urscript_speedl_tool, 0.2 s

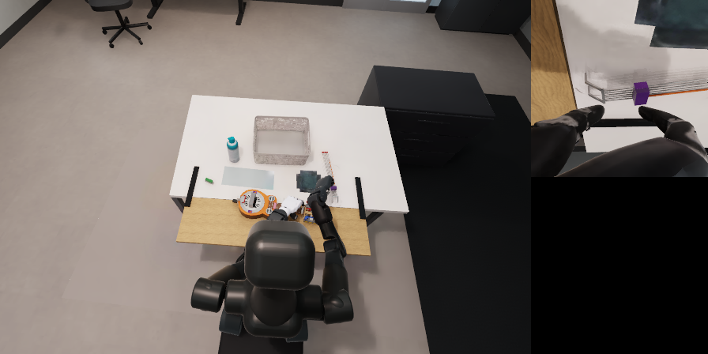R 354 1201 650, 49 87 9, -5 -7 100, 31, tips -16 93 168, -16 147 178, -33 104 137, -39 104 115, -53 104 115. L 198 1220 530, 54 82 -20, 56 -17 81, 53, tips 41 100 150, 42 174 146, 50 116 106, 63 116 91, 86 113 82. Camera 1286, 2 86 52, 100 -2 0

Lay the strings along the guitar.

speedl(in_tool([-0.023, 0.051, 0.065, 0.03, -0.63, -0.19]), a=5) # right
rq_move(110) # right
set_thumb([0.000, 0.000, 0.000]) # right
set_index([0.000, 0.000, 0.000]) # right
set_middle([0.000, 0.000, 0.000]) # right
set_ring([0.000, 0.000, 0.000]) # right
set_little([0.000, 0.000, 0.000]) # right
speedl(in_tool([0.000, 0.001, -0.002, 0.01, -0.01, 0.00]), a=5) # left
rq_move(8) # left
set_thumb([0.000, 0.000, 0.000]) # left
set_index([0.000, 0.000, 0.000]) # left
set_middle([0.000, 0.000, 0.000]) # left
set_ring([0.000, 0.000, 0.000]) # left
set_little([0.000, 0.000, 0.000]) # left
